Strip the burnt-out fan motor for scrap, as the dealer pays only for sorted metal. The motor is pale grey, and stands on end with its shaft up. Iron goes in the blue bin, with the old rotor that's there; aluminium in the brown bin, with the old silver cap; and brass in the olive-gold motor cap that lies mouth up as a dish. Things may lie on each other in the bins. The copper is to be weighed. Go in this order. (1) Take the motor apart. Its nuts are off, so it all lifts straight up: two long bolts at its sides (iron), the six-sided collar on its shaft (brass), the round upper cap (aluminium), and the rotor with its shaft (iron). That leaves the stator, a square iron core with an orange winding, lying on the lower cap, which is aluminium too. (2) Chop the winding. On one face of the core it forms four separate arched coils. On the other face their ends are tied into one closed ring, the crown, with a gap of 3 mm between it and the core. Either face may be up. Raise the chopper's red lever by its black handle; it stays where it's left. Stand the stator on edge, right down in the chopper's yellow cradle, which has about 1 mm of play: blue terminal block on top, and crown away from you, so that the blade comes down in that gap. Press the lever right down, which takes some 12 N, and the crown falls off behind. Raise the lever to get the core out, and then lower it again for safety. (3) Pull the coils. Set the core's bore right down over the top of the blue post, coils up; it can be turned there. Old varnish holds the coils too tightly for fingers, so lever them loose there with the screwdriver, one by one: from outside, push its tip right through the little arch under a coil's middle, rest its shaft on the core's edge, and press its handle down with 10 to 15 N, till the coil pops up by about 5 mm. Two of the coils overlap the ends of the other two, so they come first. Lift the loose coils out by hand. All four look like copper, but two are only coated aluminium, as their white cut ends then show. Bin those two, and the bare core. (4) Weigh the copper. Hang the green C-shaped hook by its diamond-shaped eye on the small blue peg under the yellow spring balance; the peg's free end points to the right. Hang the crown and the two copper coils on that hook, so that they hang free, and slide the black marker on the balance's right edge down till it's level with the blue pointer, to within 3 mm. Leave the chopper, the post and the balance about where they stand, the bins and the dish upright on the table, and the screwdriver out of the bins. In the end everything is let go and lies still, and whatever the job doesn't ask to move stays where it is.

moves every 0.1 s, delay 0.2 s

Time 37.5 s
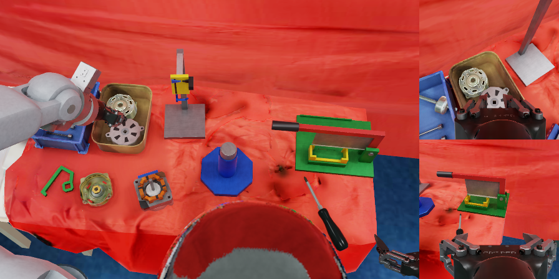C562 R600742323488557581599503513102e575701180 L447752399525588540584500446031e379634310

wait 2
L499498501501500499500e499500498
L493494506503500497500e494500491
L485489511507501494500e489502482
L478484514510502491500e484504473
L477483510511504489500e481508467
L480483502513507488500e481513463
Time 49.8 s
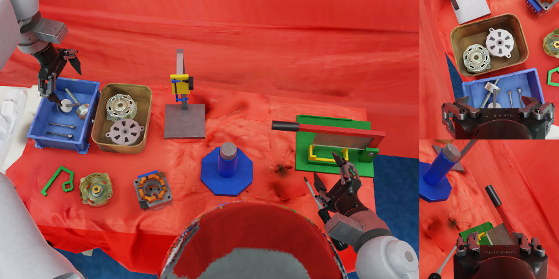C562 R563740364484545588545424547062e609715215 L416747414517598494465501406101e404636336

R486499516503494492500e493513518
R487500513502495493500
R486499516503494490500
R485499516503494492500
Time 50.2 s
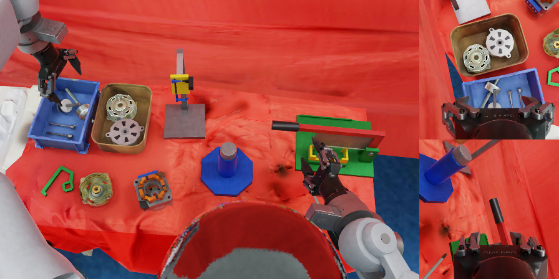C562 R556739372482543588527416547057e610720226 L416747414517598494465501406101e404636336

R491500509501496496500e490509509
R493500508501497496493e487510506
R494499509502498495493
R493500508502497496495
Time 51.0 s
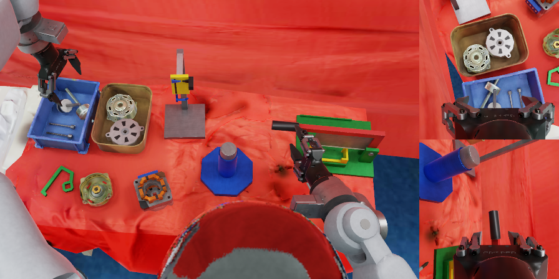C562 R549739380479541589510411544050e608724235 L416747414517598494465501406101e404636336

R497500505501499498500
R497500504500499498500
R497500502
R499499502
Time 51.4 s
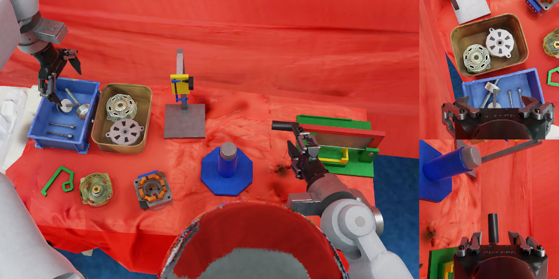C562 R548739381479541588506410544050e606725237 L416747414517598494465501406101e404636336

hold
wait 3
R498504506
R497507511
R496508514500499500495
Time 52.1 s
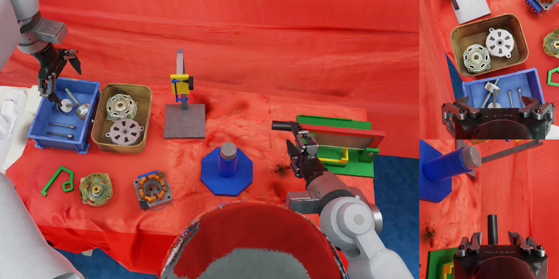C562 R547739382479542588506410544050e606726239 L416747414517598494465501406101e404636336

R497508514500499500495
R497508514500500500494
R496508514
R498505509500500500476
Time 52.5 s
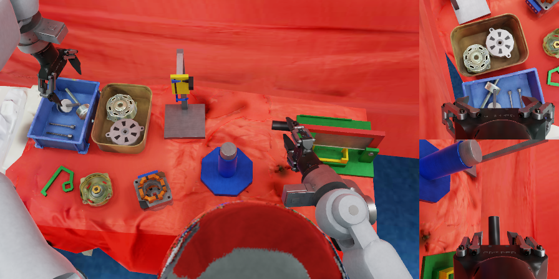C562 R546743388478542588505410544045e604728243 L416747414517598494465501406101e404636336

R500502503500500500478
R500500500500500500485
hold
hold
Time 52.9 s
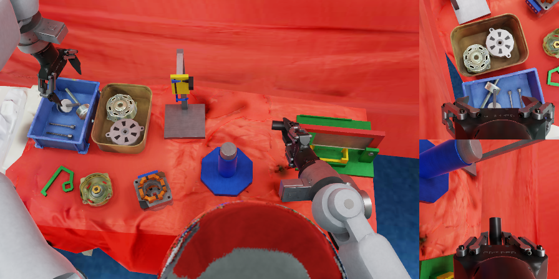C562 R545744390478542588505410544024e603729245 L416747414517598494465501406101e404636336

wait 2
R504487499501499506500
R509473498501499513500
R515464499503501516500
R518462500504501516500
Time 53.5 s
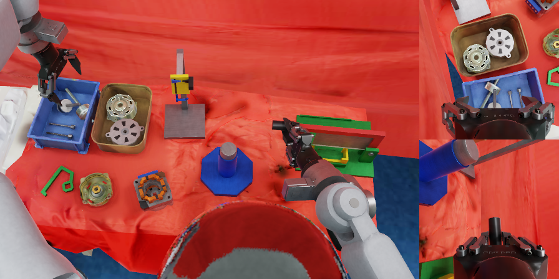C562 R546740389473540587514412545024e603728243 L416747414517598494465501406101e404636336

R520464500504501515500
R522465500504501515500
R525466500504501515500
R527467499503502515500
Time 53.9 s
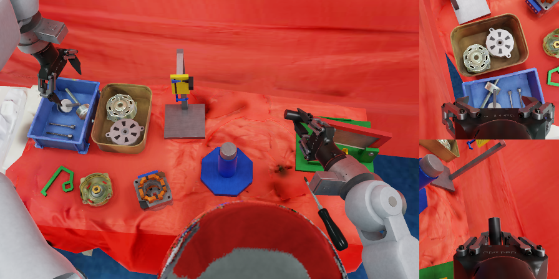C562 R552727388465530588535416543024e603727238 L416747414517598494465501406101e404636336

R529470499503502515500
R530472499504501516500
R531474499503501516500
R533476499503502515500
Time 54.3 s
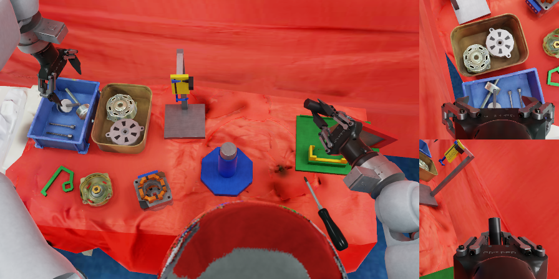C562 R562716387459519589554426540024e602727235 L416747414517598494465501406101e404636336

R535478499503502515500
R536480499503502516500
R537483499503502516500
R538485498502502516500
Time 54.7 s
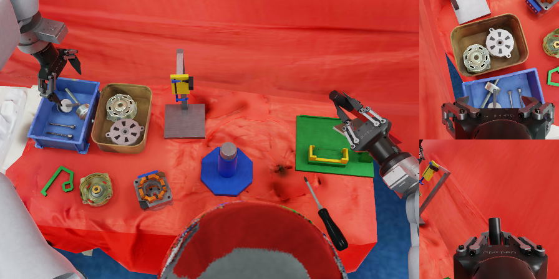C562 R573707386456506589570439539024e601728233 L416747414517598494465501406101e404636336

R539487498502502516500
R540489498502502516500
R541492498502502516500
R538495499502502514500
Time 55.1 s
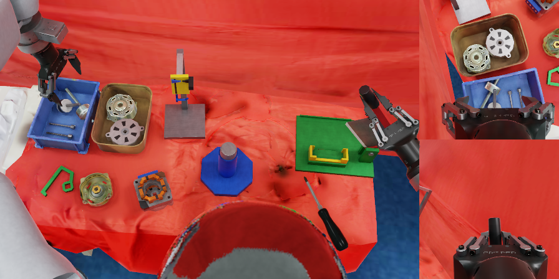C562 R586702385456493589582457538024e599729233 L416747414517598494465501406101e404636336

R527498500501502509500
R515500501500502503522
R508500501500502501522
R505500501500501500515
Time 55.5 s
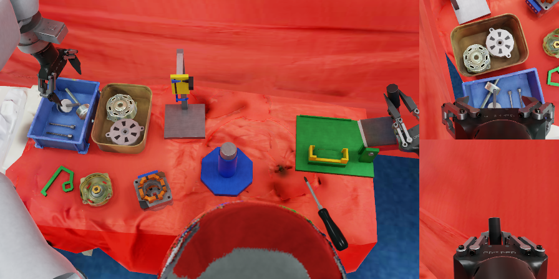C562 R595700384458486590587468536030e598729234 L416747414517598494465501406101e404636336

R503500501
R502500501
R502499501
R502499501
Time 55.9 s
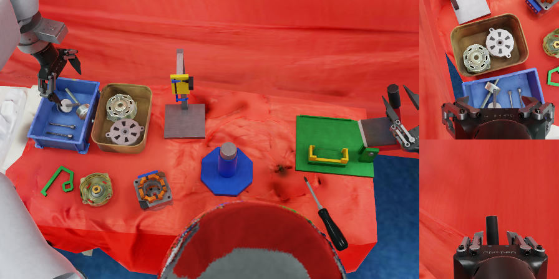C562 R596700384458486590588468536045e598729233 L416747414517598494465501406101e404636336

R505501493
R508502487
R508502486
R505500492
R504500494
R504500493
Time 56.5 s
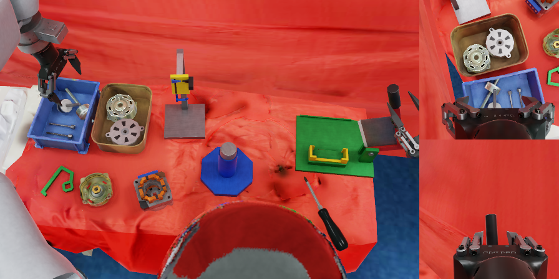C562 R598701380458486590588468536045e597729230 L416747414517598494465501406101e404636336

R504501493
R504500493
R503499494
R503500494
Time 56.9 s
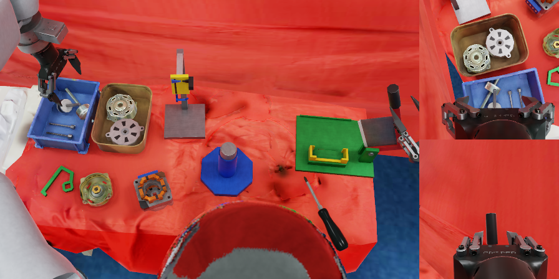C562 R600702377458486590588468536045e597728228 L416747414517598494465501406101e404636336

R503500494
R503500496
R502499498
R501499499
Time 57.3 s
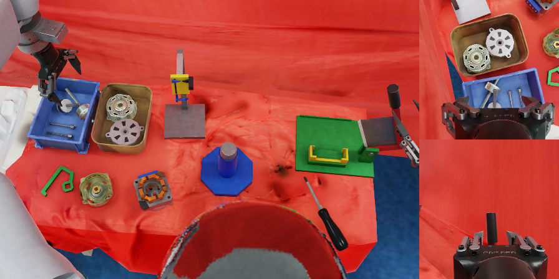C562 R600702376458486590588468536045e597728227 L416747414517598494465501406101e404636336

R501499499
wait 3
L500502496500500498500e496499497
L501509482500498493500e485497488
L505518463499495486500e470496476
L513524444498492479500e460498466
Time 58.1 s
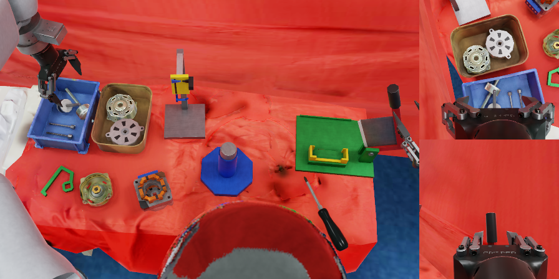C562 R601702375458486590588468536045e597728227 L417748412522598496466503406101e400636332

L527524432498489473500e456500458
L541518427497486469500e457504453
L552508430496483468500e462509453
L553497443497483470500e469511456
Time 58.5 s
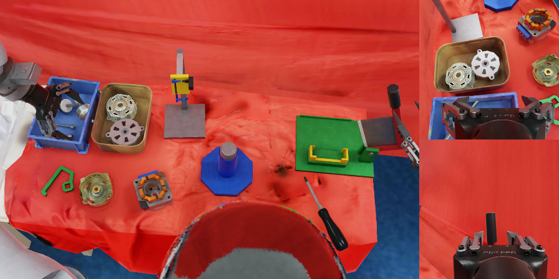C562 R601702375458486590588468536045e597728227 L426756388557582503487512402101e385636317

L547491458497486476500e478511465
L531492475498491485500e488507479
L515495490500497494500e496502492
L504498498
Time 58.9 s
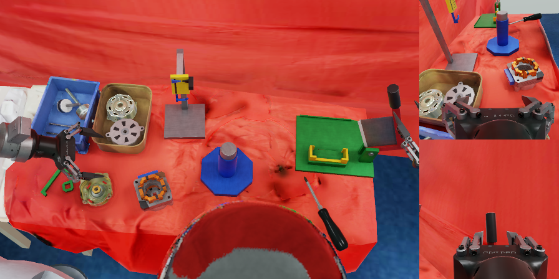C562 R601702375458486590588468536045e597728227 L443755371579559515512509401101e374640303

hold
hold
hold
L494500499500499500500e498501496
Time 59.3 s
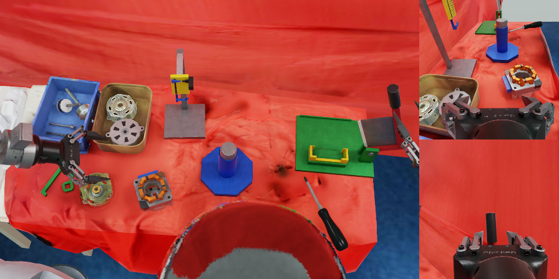C562 R601702375458486590588468536045e597728227 L444754371580558515513509401101e373641299

L482501494500496499500e490506480
L471504486500492497500e483516461
L472509478500489494500e480528447
L488515472500489490500e483542443
L513519469500492486500e491556446
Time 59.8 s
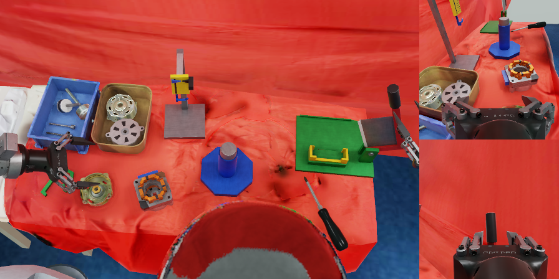C562 R601702375458486590588468536045e597728227 L434756366580555524523509403101e369648287

L536518472500495484500e500563455
L554513480500498483500e507561470
L554506487501500486500e511550483
L536502494501501491500e508531492
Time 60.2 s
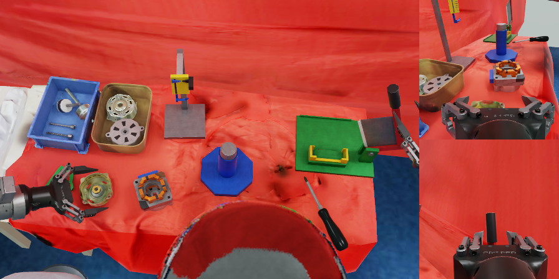C562 R601702375458486590588468536045e597728227 L446764354588537531533502405101e367668270

L514499499500501496500e504512498
hold
L498500501
hold
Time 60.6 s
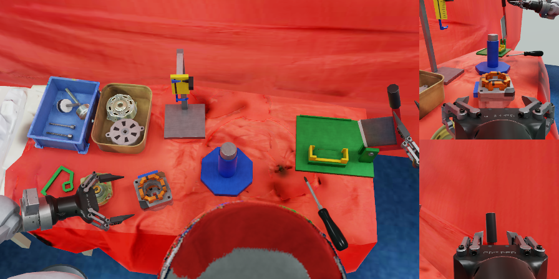C562 R601702375458486590588468536045e597728227 L456764352591529530531500405101e369680266

hold
L509504504
L520507508
L524506508
L523505507
L519505506
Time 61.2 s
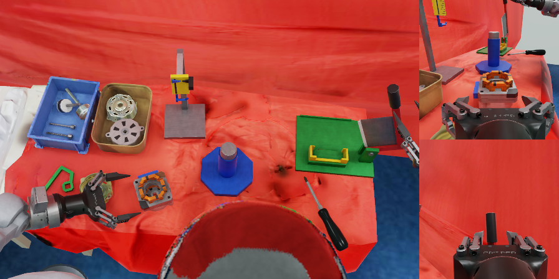C562 R601702375458486590588468536045e597728227 L462767354591530530532500405101e371684266

L516504505
L508502503501500500460
L502500501500500500460
L500500500500500500460
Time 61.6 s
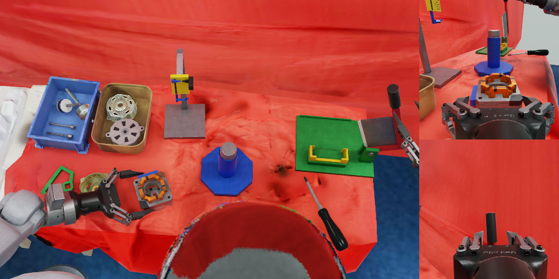C562 R601702375458486590588468536045e597728227 L468768357591529530532501405091e374690266

L500500500500500500460e501503496
L500499500500500500460
L502492501
L505485501
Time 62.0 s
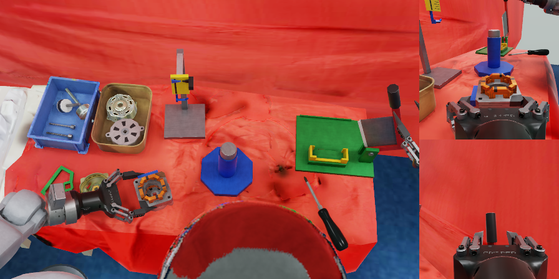C562 R601702375458486590588468536045e597728226 L468768357591530530532500405091e373689266

L505466501
L505447503
L506459504503501498490
L507482501502501498490
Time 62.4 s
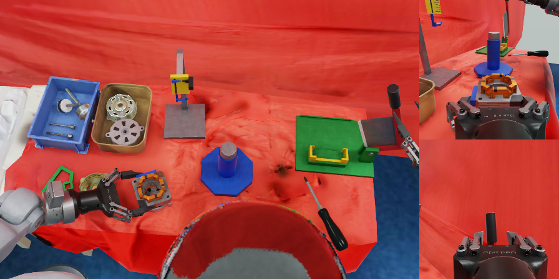C562 R601702375458486590588468536045e597728226 L467759357590532531533499405091e371684266

L505495498
L504493501
L504492503
L503492503
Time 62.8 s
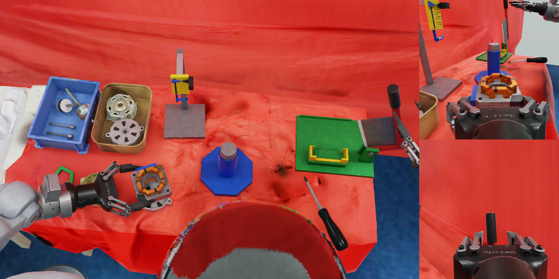C562 R601702375458486590588468536045e597728226 L468757356590532530532500405091e369678267

L503492503
L503491503
L503491503
L503491503
L504491503
L504491503
L503493503
L502494503
L502494503
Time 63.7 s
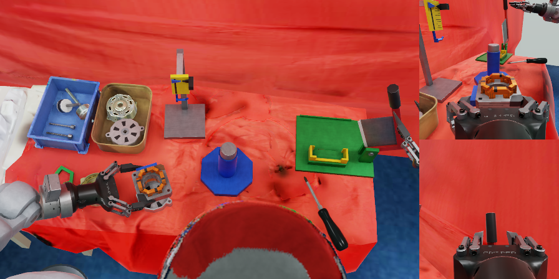C562 R601702375458486590588468536045e597728226 L469756356590531530532500405091e369678267

L502494503
L502494503
L502494503
L502495502
L501497501
L501498500
hold
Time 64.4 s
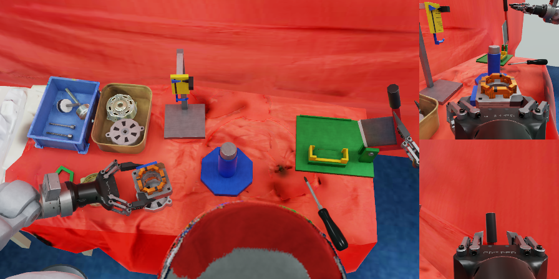C562 R601702375458486590588468536045e597728226 L469755357590530530532500405091e369678267

hold
R490502492496502501514 L507488508503500500490
R480505484491504501514 L514478515505500501490
R472506481489504501521 L517471518506501501490
R471504483490504501514 L517472517506502501490
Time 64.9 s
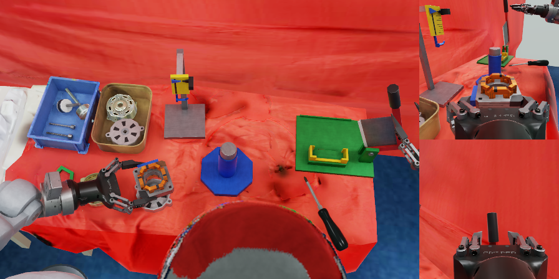C562 R598703373462492592589471535056e595727222 L471751360590530532532503405091e369678268

R469504486489504501518 L517474517507501502490
R469505488488505502512 L517474518507500501490
R467504491488504502514 L518474515507501501490
R466505493488504502509 L518476515507501501490
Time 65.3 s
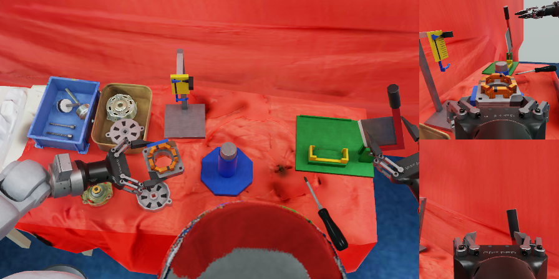C562 R587706367469507595593479532078e589726213 L478741367590529533531512406091e369679271

R466504497487505501510 L520478514507501501490
R464504499486505502506 L521479513508501502490
R463500502487504502507e562478513 L522480512508501502490
R463501503487504502505e627437527 L522481511509501501490
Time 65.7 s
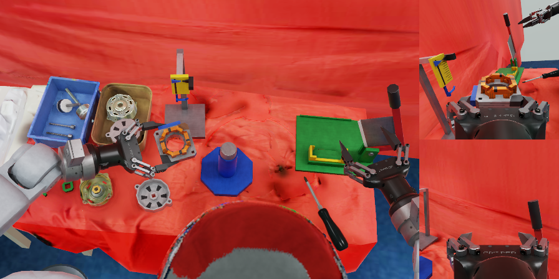C562 R575711365477528593596488527090e593723213 L485732373590528535529523407091e371683273

R461514501483504499506e635424557 L523483510509501501490
R459520498479505499500e614426589 L524485509509501502490
R460524496476507498506e582441609 L525484509510501502490
R464525496475508497505e548461619 L526485507510501502490
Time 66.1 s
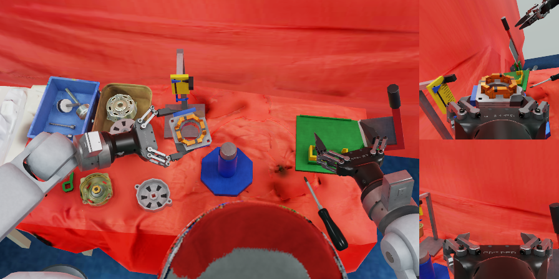C562 R562708368480537591597498523097e619711228 L494726377589526536526536410091e375690277

R478520495481505495500e529469588 L527487506511501502490
R490511496490502494500e519473553 L528488505512501501490
R498498502500500496500 L528489504512501501490
L529491504512501502490
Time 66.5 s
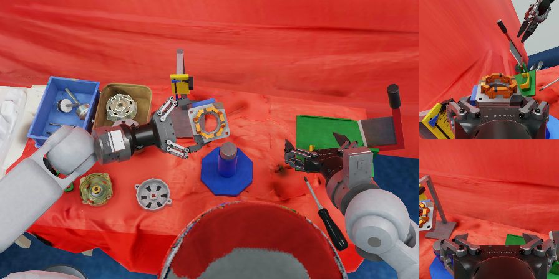C562 R552715367487556582599500516102e634700255 L505721380589523539523550417091e379697281

Re509483506 L530491503512501502490
Re512478507 L531492501512501502490
L532494500513501502490
L533494499514501502490
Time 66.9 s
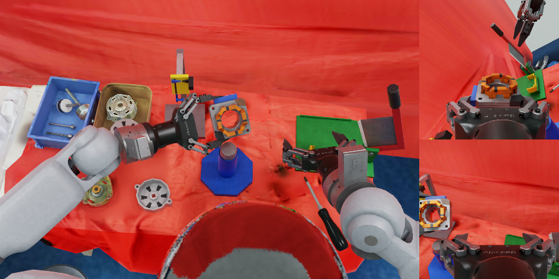C562 R553715367488556582599499515102e637694259 L517719381589521540518565426091e386704285

Re507485504 L534495498514501502490
Re509481505 L535496498515502502490
L535497497515502502490
L534499498514501502490
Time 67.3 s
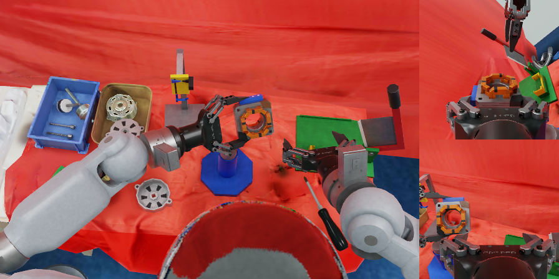C562 R552715367488556582599499516102e639690261 L531719379589517542513580441091e393711289

L531499498513500502490
Re506486503 L526498499511500501490
Re506484504 L521497501509500500490
L512497502506500500490
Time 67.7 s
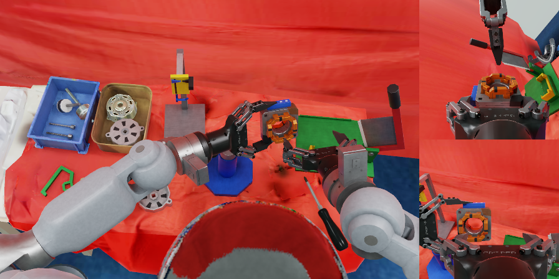C562 R552715367487556582599500516102e640687262 L544720377590513542508590456091e401717292

L510497501505500500490
L511496502506500500490
Re503491501 L512495501505500500490
Re504489502 L509496502505499500490
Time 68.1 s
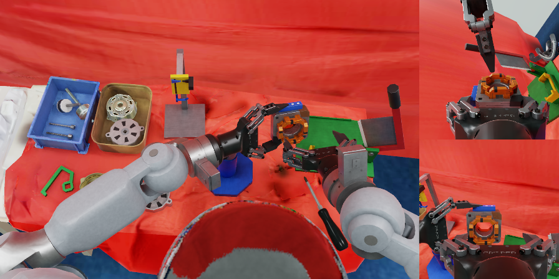C562 R552714367487556582599499516102e642683263 L548721377590511542506593463091e404719294

L507496502504499499490
L506496502503500499490
L506495502504500500490
L506494502504499499490
